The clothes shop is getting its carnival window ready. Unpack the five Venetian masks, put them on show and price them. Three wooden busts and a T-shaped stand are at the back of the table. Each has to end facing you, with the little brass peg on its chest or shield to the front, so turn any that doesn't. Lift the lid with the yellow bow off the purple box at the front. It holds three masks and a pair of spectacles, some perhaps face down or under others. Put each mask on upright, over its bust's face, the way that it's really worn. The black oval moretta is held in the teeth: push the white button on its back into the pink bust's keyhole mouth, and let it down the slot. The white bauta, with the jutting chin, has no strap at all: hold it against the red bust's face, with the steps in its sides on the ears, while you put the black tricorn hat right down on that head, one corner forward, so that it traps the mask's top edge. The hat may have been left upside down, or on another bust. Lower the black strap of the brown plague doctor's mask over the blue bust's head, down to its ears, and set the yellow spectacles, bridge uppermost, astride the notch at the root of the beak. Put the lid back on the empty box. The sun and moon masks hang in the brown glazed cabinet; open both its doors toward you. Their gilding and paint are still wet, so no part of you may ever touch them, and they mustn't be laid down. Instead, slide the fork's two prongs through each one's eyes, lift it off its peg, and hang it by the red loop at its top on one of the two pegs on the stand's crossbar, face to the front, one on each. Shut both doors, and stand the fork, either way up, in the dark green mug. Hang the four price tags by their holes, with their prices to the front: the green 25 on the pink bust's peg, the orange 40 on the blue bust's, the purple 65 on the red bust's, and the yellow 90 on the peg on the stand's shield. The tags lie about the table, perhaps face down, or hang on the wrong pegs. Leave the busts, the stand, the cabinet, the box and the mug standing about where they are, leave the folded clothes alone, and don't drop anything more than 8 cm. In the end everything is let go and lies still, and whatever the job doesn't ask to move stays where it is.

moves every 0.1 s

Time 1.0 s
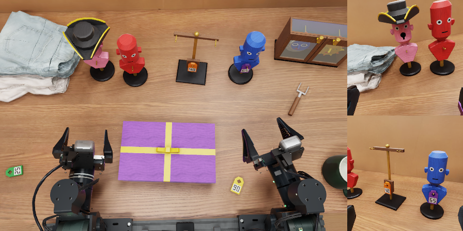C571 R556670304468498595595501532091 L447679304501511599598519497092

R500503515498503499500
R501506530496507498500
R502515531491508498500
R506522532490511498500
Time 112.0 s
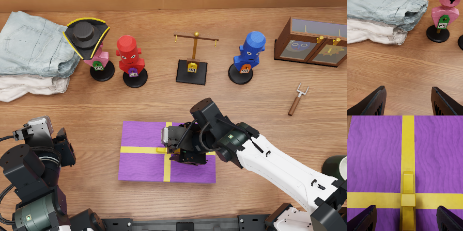C571 R500698295434575502503500600054 L429673301484556581598500520042

R494511501
R496510503
R498507503
R499507503
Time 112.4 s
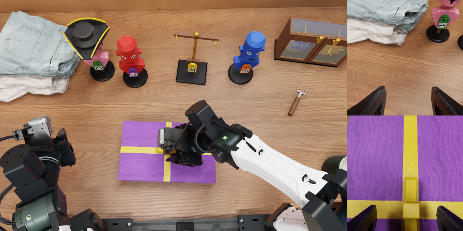C571 R498701294434575501503501600054 L429673301484556581598500520042

R498507504
R497509504
R497509503
R499507503
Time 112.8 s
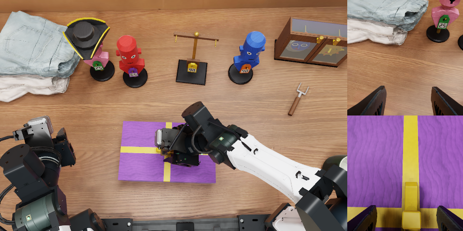C571 R496703294434575501503501600054 L429673301484556581598500520042

R501504503
R502503504
R502502504
R502502504
R502502504
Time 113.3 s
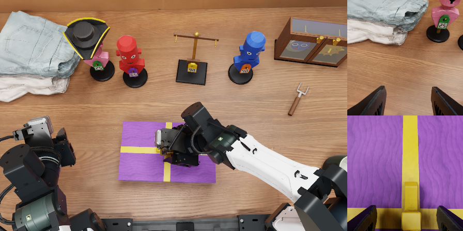C571 R497703294435576502504501600054 L429673301484556581598500520042

R502502503
R501501502
hold
hold
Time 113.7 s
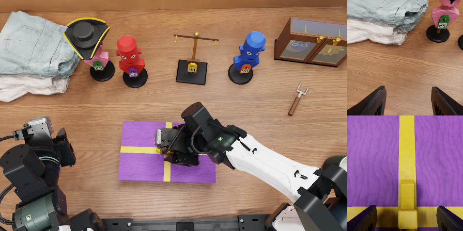C571 R497704295436577503505500600054 L429673301484556581598500520042

hold
R500500500500499500460
R500500500500499500460
R500499500500499500467
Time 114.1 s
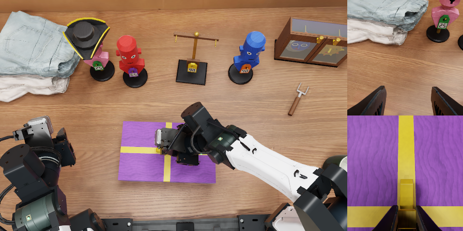C571 R497704295436577503505500600016 L429673301484556581598500520042

R500499500500499500484
R500499500500499500484
R499499500500499500484
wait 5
R499498500
hold
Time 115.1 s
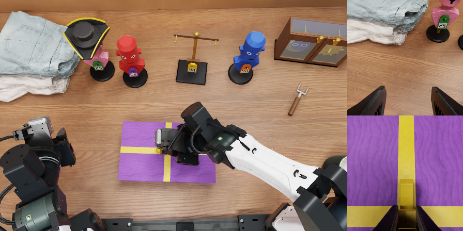C571 R497704295436577503505500600016 L429673301484556581598500520042

hold
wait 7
R496486503501500502490
R493474506502500503490
R492467507503500504490
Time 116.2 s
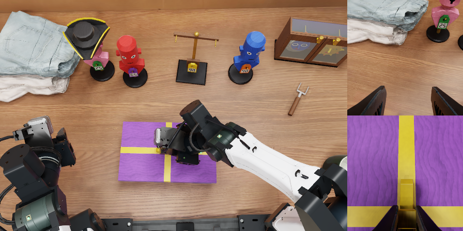C571 R497702295437578501504502600016 L429673301484556581598500520042

R491462507504500505490
R499460510504505505490
R507460513504509505490
R518473513503516504490
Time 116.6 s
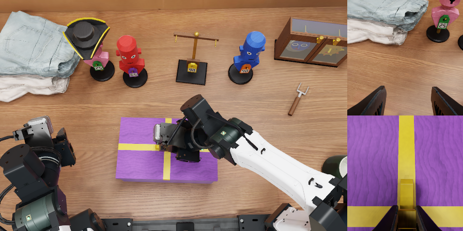C571 R497693296436577503506500600016 L429673301484556581598500520042

R526487513502522503490
R533499511500526501490
R538509509497529499490
R538508511497530499490
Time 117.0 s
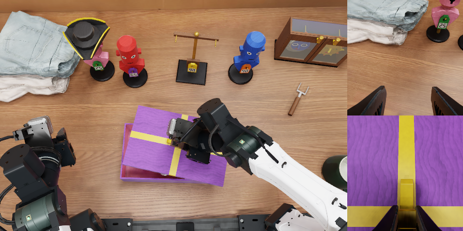C571 R506692298438577517526500597016 L429673301484556581598500520042

R538505513498531500490
R539503514499532500490
R540502515500533500490
R541502516500533501490
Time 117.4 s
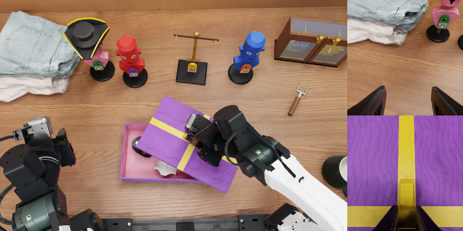C571 R517693300445577532551501586016 L429673301484556581598500520042

R542502516500533501490
R543503515500533501490
R543503514501533500490
R544504513500533500490
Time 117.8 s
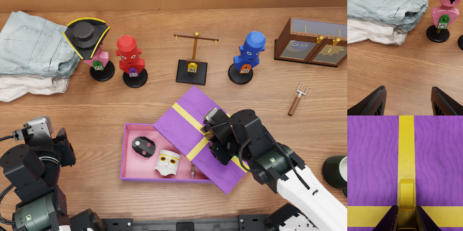C571 R528692304455577546572501569016 L429673301484556581598500520042

R545505512500534500490
R546505512500534500490
R546505511500534500490
R547505511500534500490
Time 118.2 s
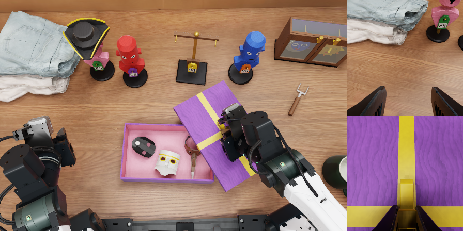C571 R538692306468577555587501549016 L429673301484556581598500520042

R547504511500534500490
R547504510501534500490
R547504510501533500490
R544506508502531499490
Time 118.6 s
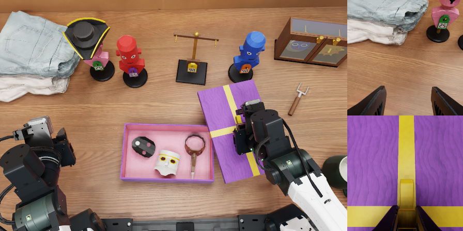C571 R551693310486578561598502520016 L429673301484556581598500520042

R540508506502528499490
R531522503501522499490
R525534503501518499490
R518542500501513499490
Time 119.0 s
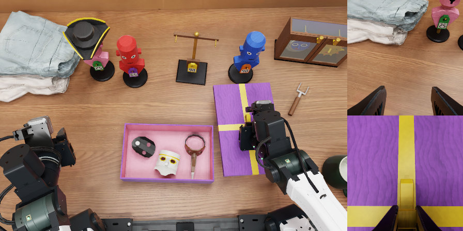C571 R557699312496577563600502504016 L429673301484556581598500520042

R514540498500510499490
R512533497500508499490
R511526498501507499490
R511521498501507499490
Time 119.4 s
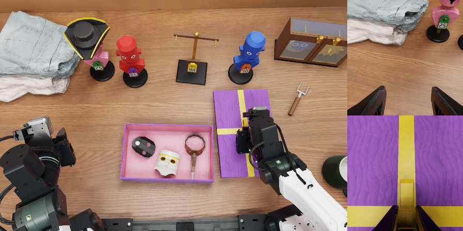C571 R557709312497578563600502502016 L429673301484556581598500520042

R511518497501507498490
R511516497501507498490
R511514498501507499490
R511512498502507499490
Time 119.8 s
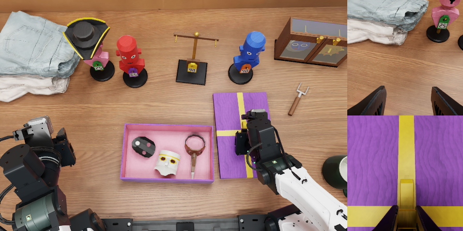C571 R558714312498578562600502502016 L429673301484556581598500520042

R511509498502506499490
R511509497501506499490
R510510498501506499490
R510509498502506499490
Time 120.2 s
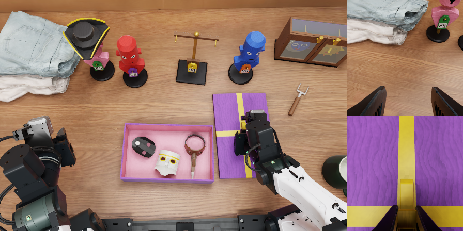C571 R558716312498578562600502502016 L429673301484556581598500520042

R510507497501506499490
R510505496501506499490
R510504496501506499490
R510504496501506499490
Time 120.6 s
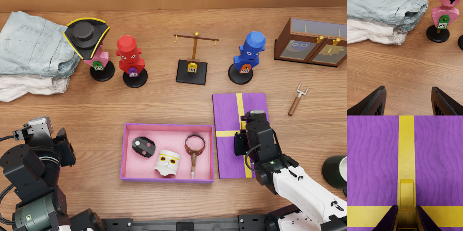C571 R558716312498578563600502502016 L429673301484556581598500520042

R510504496501506499490
R510504497501506499490
R508503497500505499490
R505502498500504500490
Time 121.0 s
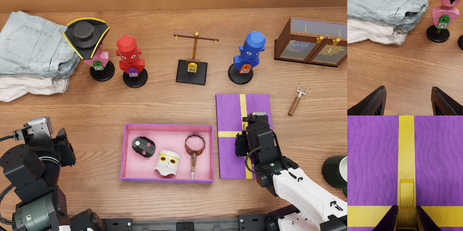C571 R560717311501577564600500498016 L429673301484556581598500520042

R503501499
hold
hold
hold
R499500499500499500514
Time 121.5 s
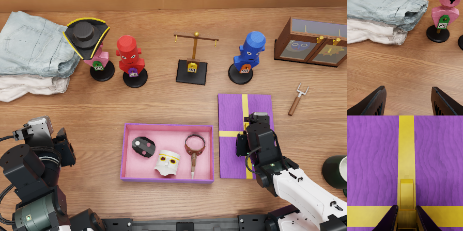C571 R560717311503577564600500496017 L429673301484556581598500520042

R499500499500499500514
R499500500500499500512
R498498502
R498498502
R498497503
R498498502
R498498503
R498498502
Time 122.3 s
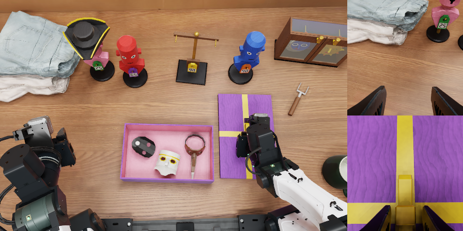C571 R561718310503578563600500495029 L429673301484556581598500520042

R498498502
R498498502
R498498502
R499498502
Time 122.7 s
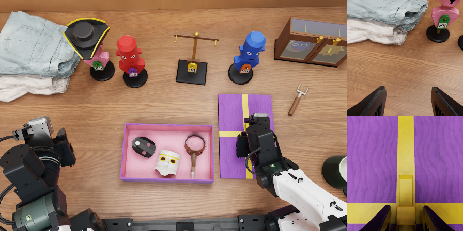C571 R561718311502578563600500496029 L429673301484556581598500520042

R499498502
R499498502
R499498502
R500498502
R499498502
R499498502
R499498502
R500498502
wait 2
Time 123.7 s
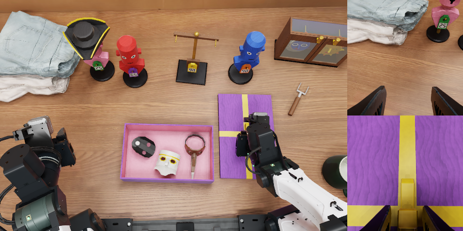C571 R560717311502577564600500496029 L429673301484556581598500520042

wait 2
R500494494
R499487488
R499480484
R498476483
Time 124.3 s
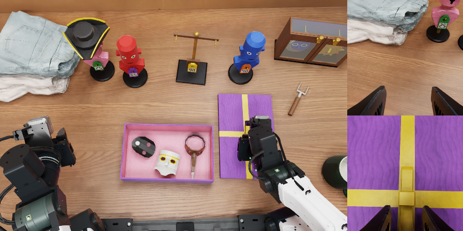C571 R560713306501578562600500498029 L429673301484556581598500520042

R493475484501501501540
R489475486500501501540
R480476489499500500520
R475477491499499500500
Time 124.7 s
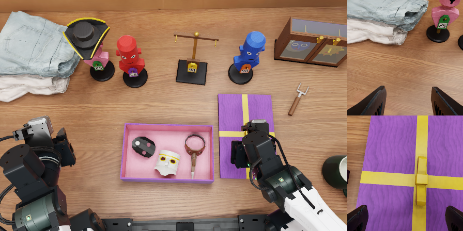C571 R554705301498580560600500504069 L429673301484556581598500520042

R471478492498499500500
R471479491497500500500
R471480491497501499500
R470483490497501499500
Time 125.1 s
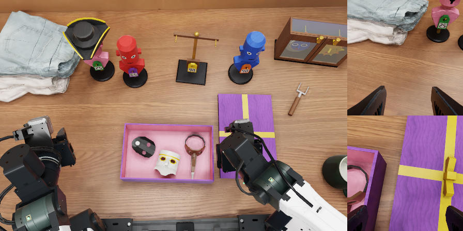C571 R542697297494583556599500511070 L429673301484556581598500520042

R470483490497501499500
R470483490498500500500
R468484490497500500500
R467486489497499499500
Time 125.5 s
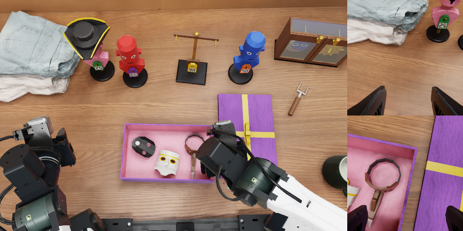C571 R530691293491585551598501517070 L429673301484556581598500520042

R466488489496499499500
R466490488496498499500
R468493489496498499500
R472495489497499499500
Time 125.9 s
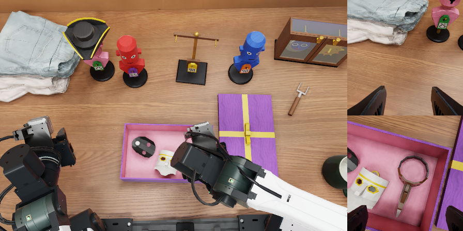C571 R517687289488588547597501523070 L429673301484556581598500520042

R477498490497499498500
R481499491497499499500
R485501493497500499500
R488502493497500498500
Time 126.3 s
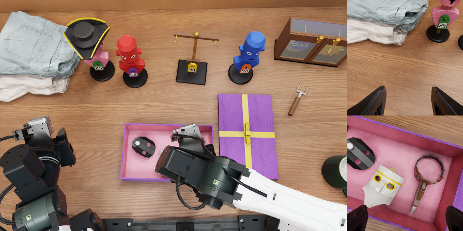C571 R510685287487589544597502526070 L429673301484556581598500520042

R490503494497500498500
R492503494498500498500
R493503494498500498500
R493503494498499498500
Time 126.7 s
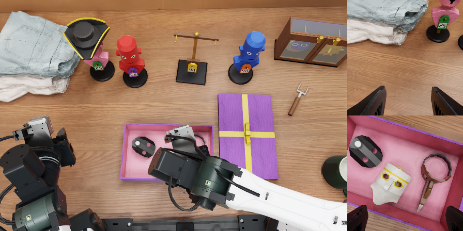C571 R507684286486589543596502527070 L429673301484556581598500520042

R493504495498499498500
R496504496498500498500
R498505496498500497500
R500505497499501497500
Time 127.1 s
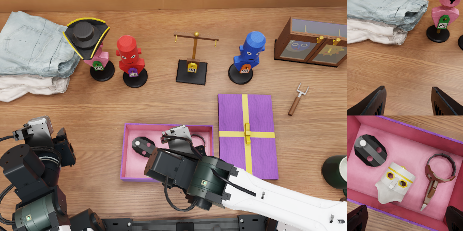C571 R505684285485590542596502528070 L429673301484556581598500520042

R501505497
R501505498
R502505498
R501504499
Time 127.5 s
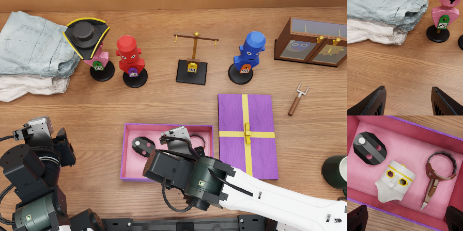C571 R505685285487590541596502528070 L429673301484556581598500520042

hold
hold
hold
hold
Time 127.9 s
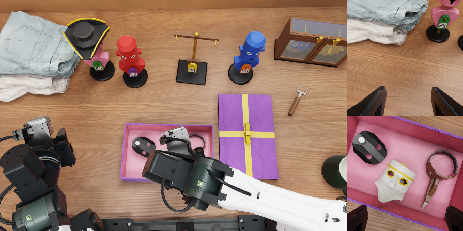C571 R505685285487590541596502527070 L429673301484556581598500520042

hold
R506505501498504500500
R510511501496509500500
R517518501493515499500
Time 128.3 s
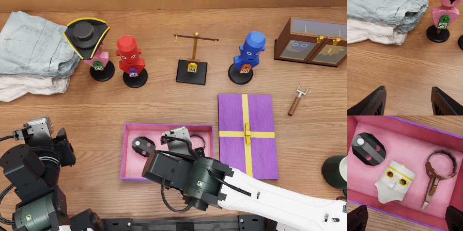C571 R505685285488590541597502523070 L429673301484556581598500520042

R522526499490518498500
R526531498489520498500
R527534495488521498500
R524530494488518499476
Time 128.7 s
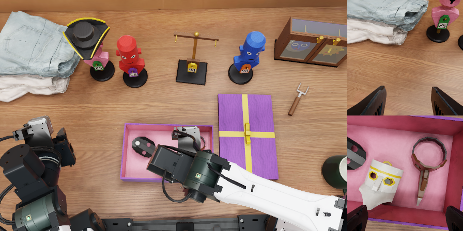C571 R511692286496593536600502504064 L429673301484556581598500520042

R521526494489516499476
R517528496491512499488
R515531497492509498500
R514531497493507498500
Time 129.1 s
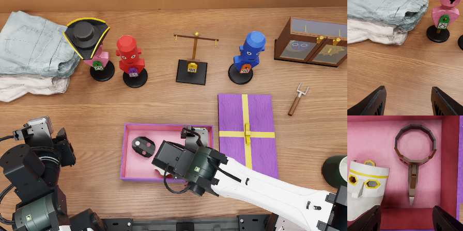C571 R515698286501595530600501492046 L429673301484556581598500520042

R510527499495505499500
R509523499496503500500
R508521499496502499500
R508519498496501499500
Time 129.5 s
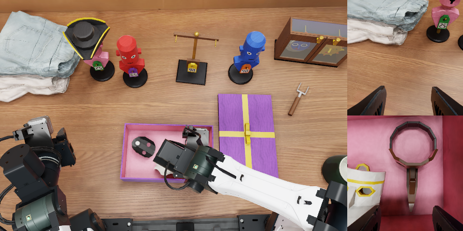C571 R516702287502596529599501489046 L429673301484556581598500520042

R508519498496501499500
R509519498496500499500
R508519498496500499500
R508516497497500498500
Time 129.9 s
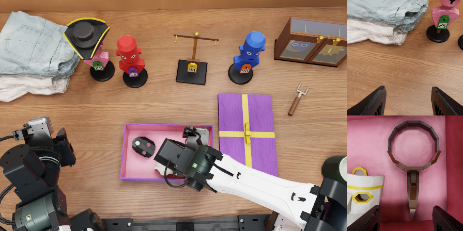C571 R516705287502596529599502488046 L429673301484556581598500520042

R508513496497499498500
R508511496497499499500
R507510496497499499500
R508509496497499499500
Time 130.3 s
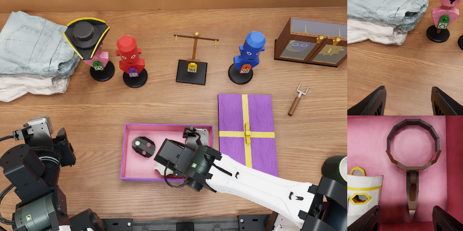C571 R516706287502596528599501488046 L429673301484556581598500520042

R507509496497499499500
R506507497
R502503498
R501501499
